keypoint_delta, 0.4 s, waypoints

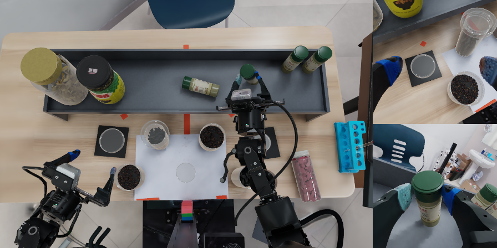R 153 627 259, 3 4 100, 92 -40 -1, 36. L -231 644 41, 37 50 79, 90 0 -43, 94. Camera 848, -1 98 20, 100 1 0

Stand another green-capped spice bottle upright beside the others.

R511490529563496500537525484 L500500500504500498496500502
